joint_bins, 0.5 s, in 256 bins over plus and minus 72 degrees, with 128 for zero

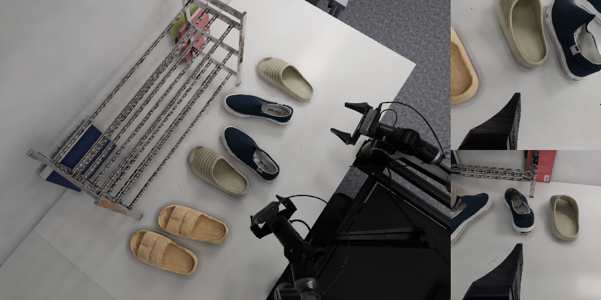R joints 2 0 0 -1 25 -5, 170 -290 142, 93 5 -37, 9 -99 9, 100. L joints -53 64 -29 38 27 -69, 210 118 133, 56 -31 -77, -29 -94 16, 100. Camera 266 277 1193, 15 -22 -96, -82 -58 0

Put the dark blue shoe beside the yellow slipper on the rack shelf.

128 128 128 128 128 128 255 113 151 111 146 140 102 255
